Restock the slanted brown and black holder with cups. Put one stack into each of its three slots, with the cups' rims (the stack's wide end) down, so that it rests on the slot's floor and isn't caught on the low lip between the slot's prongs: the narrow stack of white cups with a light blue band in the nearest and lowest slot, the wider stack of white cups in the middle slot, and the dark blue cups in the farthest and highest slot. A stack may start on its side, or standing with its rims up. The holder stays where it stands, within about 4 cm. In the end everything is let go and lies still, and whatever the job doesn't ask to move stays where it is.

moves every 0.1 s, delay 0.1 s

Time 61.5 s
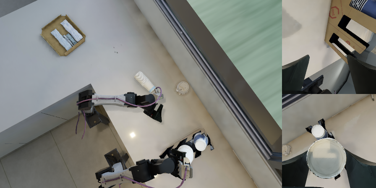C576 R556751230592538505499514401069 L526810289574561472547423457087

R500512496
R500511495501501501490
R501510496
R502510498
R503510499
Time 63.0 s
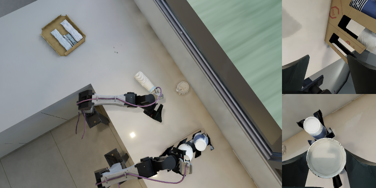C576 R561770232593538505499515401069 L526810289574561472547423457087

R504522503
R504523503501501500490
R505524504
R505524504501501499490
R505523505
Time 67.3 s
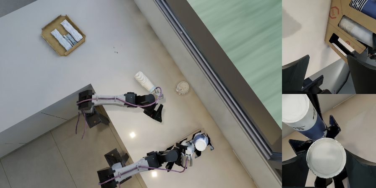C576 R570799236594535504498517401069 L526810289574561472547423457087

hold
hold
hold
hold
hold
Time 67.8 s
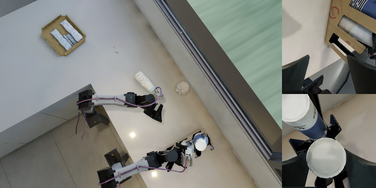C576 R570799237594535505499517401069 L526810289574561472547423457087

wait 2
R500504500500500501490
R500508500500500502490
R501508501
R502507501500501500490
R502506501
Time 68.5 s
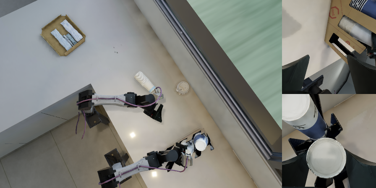C576 R570800237593535506500517401069 L526810289574561472547423457087

R501504499
R500501498500501500514
R500500498500501500514
R500500498500501500512
R497504498
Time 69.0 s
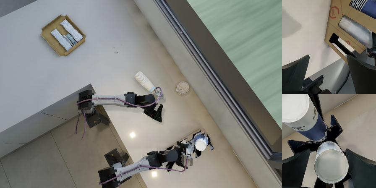C576 R571800237594533505499517402082 L526810289574561472547423457087

R497504499
R498504499
R496494498500501499500
R496483498501501496500
R494473496502501494500
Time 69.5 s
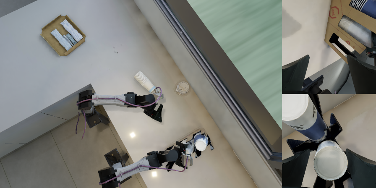C576 R571800237594533505499517402082 L526810289574561472547423457087

R493469495503501492500
R491464494503501491500
R489460493503501490500
R489462493503501490505
R490466493503501491505
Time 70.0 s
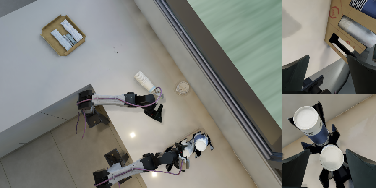C576 R567787236597523506501521402083 L526810289574561472547423457087

R495479494502501494500
R499489496501501497500
R501495497
R502496497
R502496497
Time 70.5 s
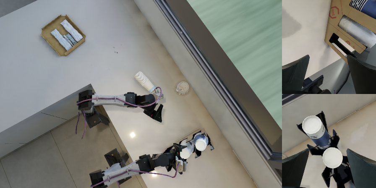C576 R564781235598517506502523403086 L526810289574561472547423457087

R502496497
R502496498
R501496499
R501496500
R501497500
R501497500
hold
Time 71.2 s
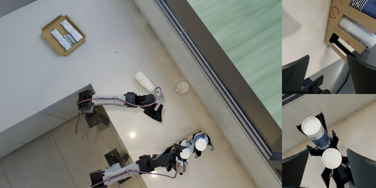C576 R564781234598517506502523403086 L526810289574561472547423457087

hold
hold
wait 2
L499503511498496504500
L498506522497492507500
L496513539494486513500
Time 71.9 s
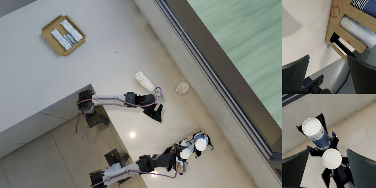C576 R565780234598516506502523403086 L526811289573563472549424457087

L494518555492480518500
L491521563489476521500
L490521563489474520500
L489520563488473519500
L488520563488472519500
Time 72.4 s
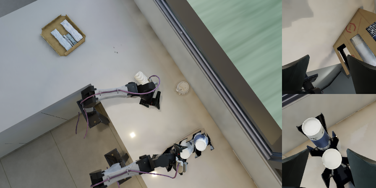C576 R565780234598516506502523403086 L520819311558579482577439481087

L486520563488471518500
L485520563488471518500
L483521564488470517500
L482521565488469516500
L480522564488468516500
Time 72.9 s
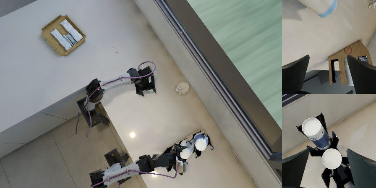C576 R565780234598516506502523403086 L513827336541590486590462521087

L479522564489468515500
L480521559490470513500
L480520555491471512500
L481516543492476510500
L483513533493480509500
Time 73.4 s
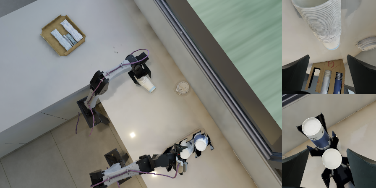C576 R565780234598516506502523403086 L505835360528595486580484557087

L489509519495487506500
L495506511497492503500
L497504505498495502500
L496504504498496502500
L496505503498496502500
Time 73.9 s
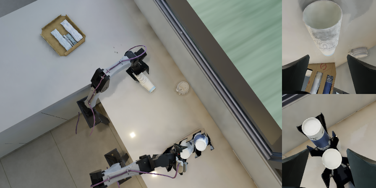C576 R565780234598516506502523403086 L502837366525596486574490566087

L496505503498496502500
L496504503499497501500
L497503502
L497503500
L498503499
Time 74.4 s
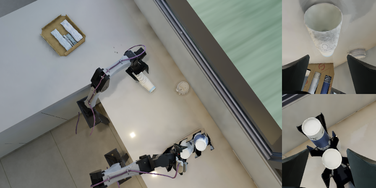C576 R565780234598516506502523403086 L502837367525596485572491569087

L498503498
L497503498
L498502498
hold
hold
hold
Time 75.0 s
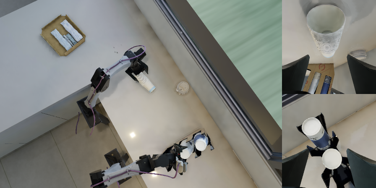C576 R565780234598516506502523403086 L501838366524596485572493569087

L500511496500500501500
L501522493
L504528492
L506527492500500501500
L508524492
L509526492
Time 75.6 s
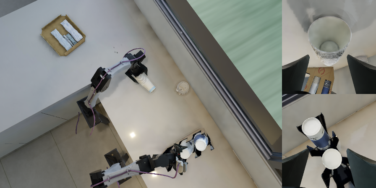C576 R565780234598516506502523403086 L501847366524596485571493570087

L511527492
L511527493500501500500
L509519494
L506511494
L505505495
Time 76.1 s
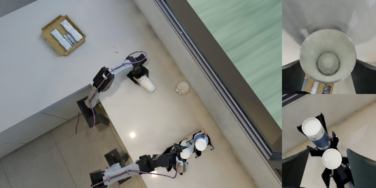C576 R565780234598516506502523403086 L503855365523596485571493570087

L506503496
L505503496500501500460
L505503496500501500460
L505503496500501500460
L504502497500501500460
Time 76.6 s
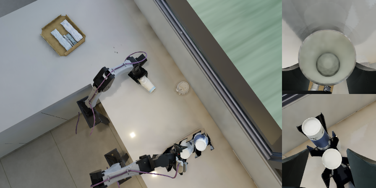C576 R565780234598516506502523403086 L503856365523596486571494570064

L504502497500501500460
L503502498500501500460
L502502499
L501502499
L501502499
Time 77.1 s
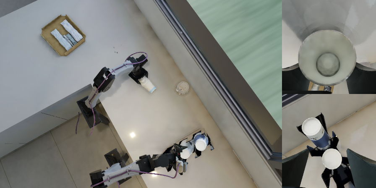C576 R565780234598516506502523403086 L504856364523596486571493570064

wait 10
L501489501500500499490
L502476502
L503462499
L505448499501500496490
L516436487500502490490
L524427474498504484490
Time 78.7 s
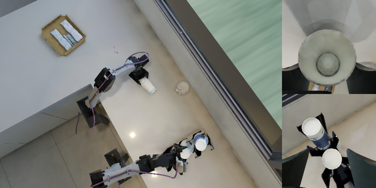C576 R565780234598516506502523403086 L504852361519597483573498569064

R496497510503495502500 L528422457494506481490
R492494520505491504500 L530415447490507478490
R484490534509484509500 L531413444489508475490
R478488545513478512500 L531414443487508474490
R471485555516474515500 L529416441486508474490
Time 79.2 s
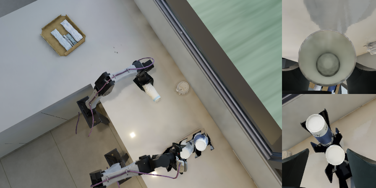C576 R562779237596523513507527404086 L514839342527591469580497560064

R466486559518473517500 L527418439485509474490
R461486558520474519500 L526417438484510473490
R456486555521475521500 L522417437483510474490
R451487548521477524500 L519416436482511475490
R448488544521479526500 L515415436481512475490
